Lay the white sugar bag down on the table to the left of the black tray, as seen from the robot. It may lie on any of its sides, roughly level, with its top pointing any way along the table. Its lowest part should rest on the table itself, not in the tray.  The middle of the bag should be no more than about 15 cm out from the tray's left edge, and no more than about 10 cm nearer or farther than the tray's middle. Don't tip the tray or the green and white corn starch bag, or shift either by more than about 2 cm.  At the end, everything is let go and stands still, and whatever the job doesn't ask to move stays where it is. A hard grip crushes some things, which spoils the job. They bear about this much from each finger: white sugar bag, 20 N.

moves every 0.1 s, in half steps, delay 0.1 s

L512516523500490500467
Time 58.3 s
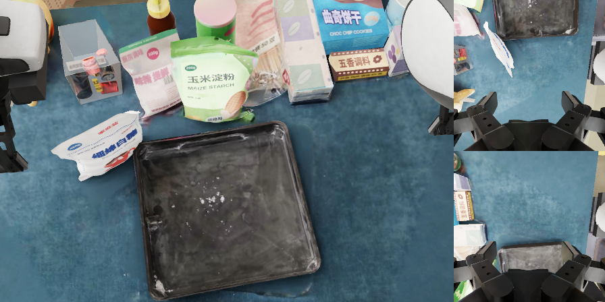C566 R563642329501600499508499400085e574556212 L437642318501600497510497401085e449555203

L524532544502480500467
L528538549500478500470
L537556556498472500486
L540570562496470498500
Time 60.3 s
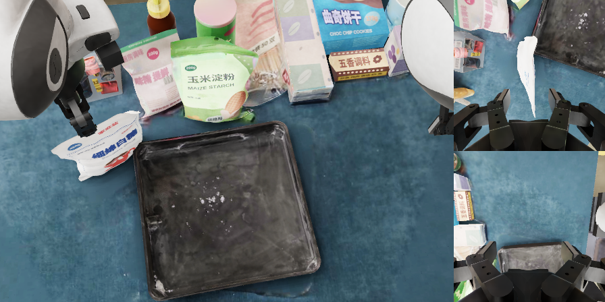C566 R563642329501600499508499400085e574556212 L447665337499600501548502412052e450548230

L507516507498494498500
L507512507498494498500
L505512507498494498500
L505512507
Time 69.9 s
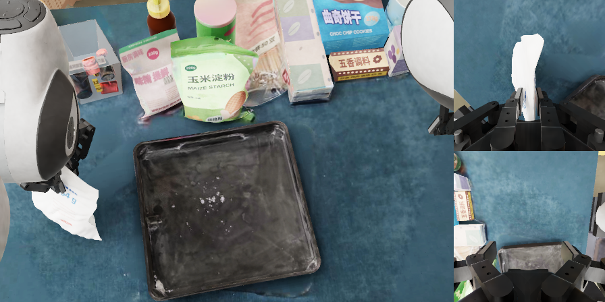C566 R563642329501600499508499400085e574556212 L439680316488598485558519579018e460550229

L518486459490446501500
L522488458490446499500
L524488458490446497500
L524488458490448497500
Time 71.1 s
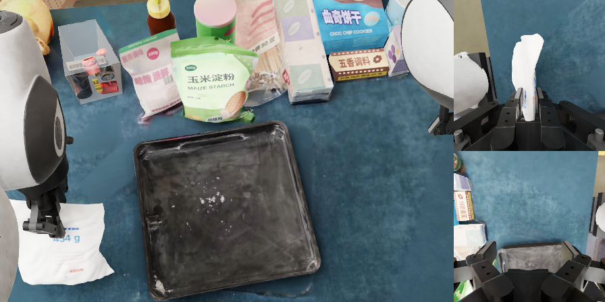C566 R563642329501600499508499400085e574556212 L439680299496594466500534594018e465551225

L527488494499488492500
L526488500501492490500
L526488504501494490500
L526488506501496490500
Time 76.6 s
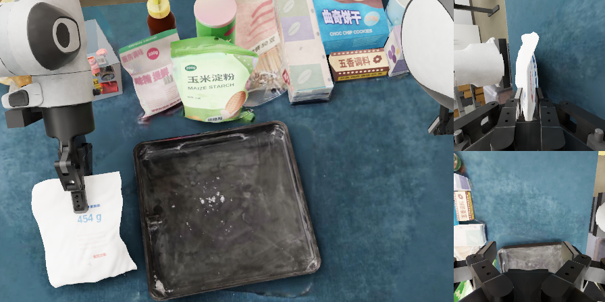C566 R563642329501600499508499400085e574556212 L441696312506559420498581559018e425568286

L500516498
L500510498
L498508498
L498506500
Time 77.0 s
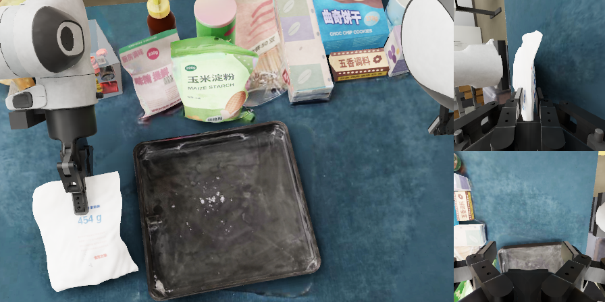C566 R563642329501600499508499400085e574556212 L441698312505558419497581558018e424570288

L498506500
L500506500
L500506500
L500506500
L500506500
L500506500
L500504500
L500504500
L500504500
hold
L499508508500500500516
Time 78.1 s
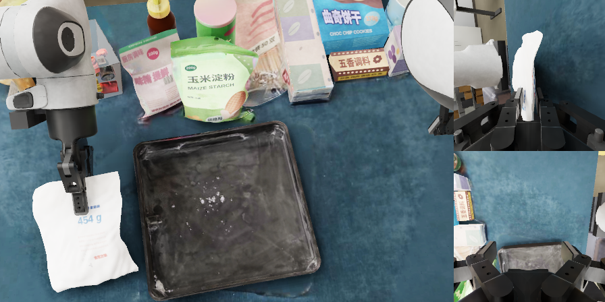C566 R563642329501600499508499400085e574556212 L441698312505558419497581558018e424570288

L498514518500500500516
L500518526500500500532
L499518534500500498518
L498516540500500498532
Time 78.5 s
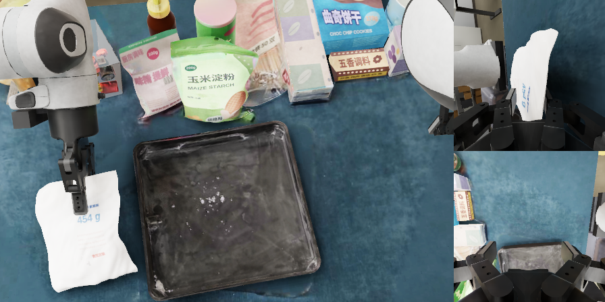C566 R563642329501600499508499400085e574556212 L441701314504558419496581558043e424572290

L496514542500500498519
L496508544500500500533
L496500546500502500519e510520523
L496490546502502500515e514512517
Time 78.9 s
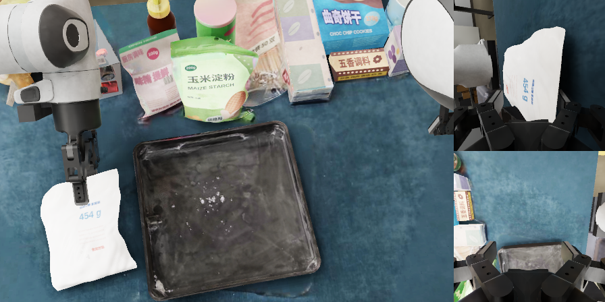C566 R563642329501600499508499400085e574556212 L441705319505559419496581559076e423576294

L496482548
L498462548514502499500
L498444546524500498500
L497416536538500498500
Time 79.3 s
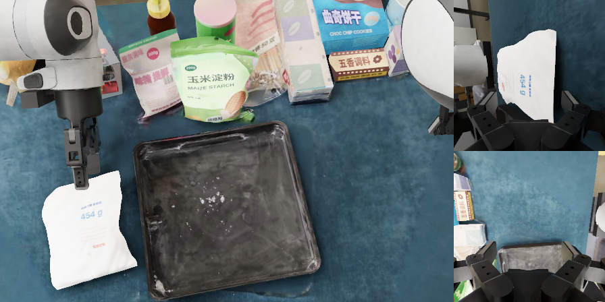C566 R563642329501600499508499400085e574556212 L441705326503561421495579561085e425577295

L496386526548500499500
L499358508557502497500
L499340488558500497500
L499376472542500498500
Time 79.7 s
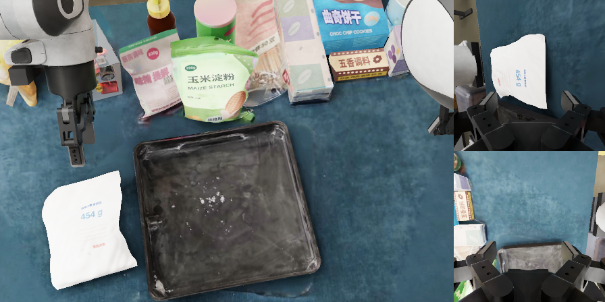C566 R563642329501600499508499400085e574556212 L441693334502577436495564577085e429567285

L495418463526500498500
L499464464514500497500
L507494472507498493500
L510504479503498490500
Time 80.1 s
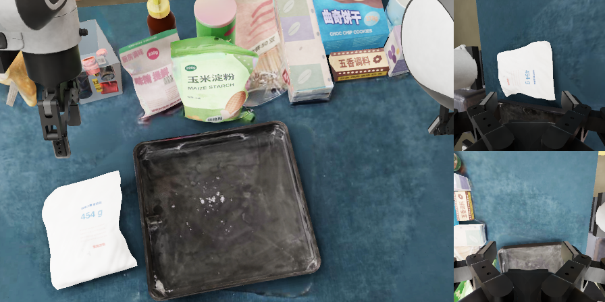C566 R563642329501600499508499400085e574556212 L439680333498585447494552585085e438555269

L510502483503498488500
L509496487503498488500
L509494489503496488500
L509494491503496490500
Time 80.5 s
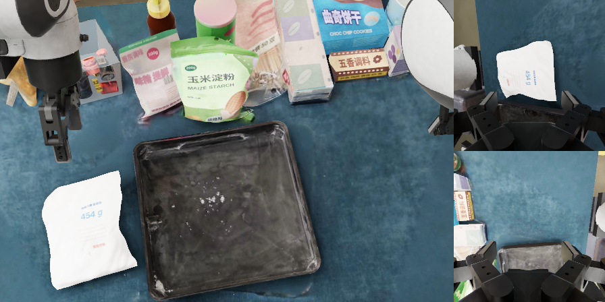C566 R563642329501600499508499400085e574556212 L439681332498585447494552585085e438555269

L509494491503498490500
L509494491503498490500
L509494489503498490500
L509494489503498490500
L509494489503498490500
L509494489503498490500
L509494489503498490500
L507494491503498492500
L503492490
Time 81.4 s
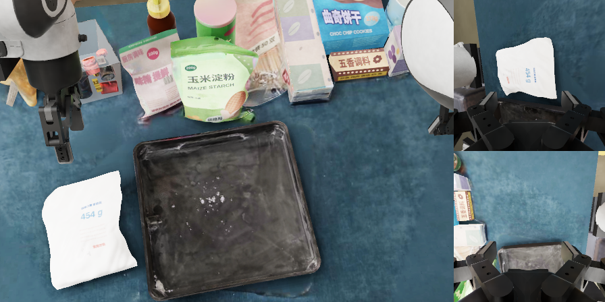C566 R563642329501600499508499400085e574556212 L440682331502585448495552585085e437555269

L501490494
L501490494
L502490496
L502492496
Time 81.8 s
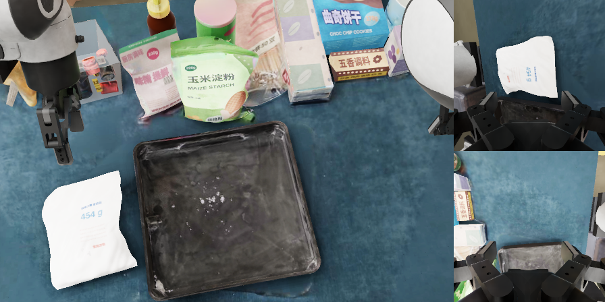C566 R563642329501600499508499400085e574556212 L440682331503585448496552585085e437555268

L502492496
L500492496
L500492496
L500492496
L500492496
L500492496
L500494496
L500494496
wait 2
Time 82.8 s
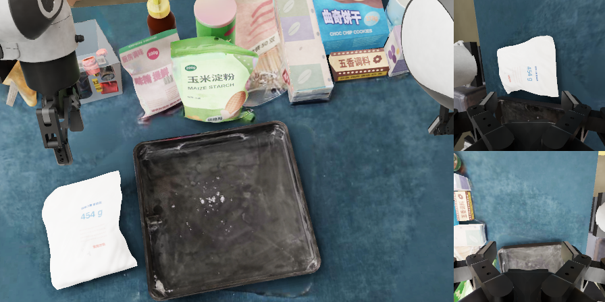C566 R563642329501600499508499400085e574556212 L440681330503586449496552586085e438554267

hold
hold
hold
hold
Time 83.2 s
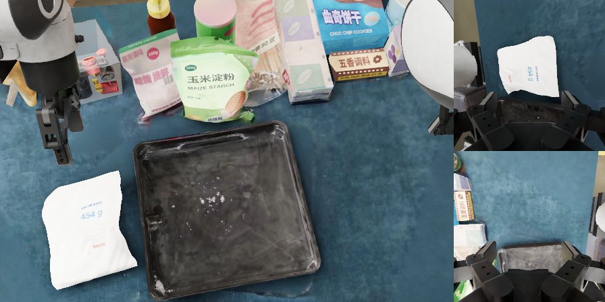C566 R563642329501600499508499400085e574556212 L440680330503586449496551586085e438554266

done
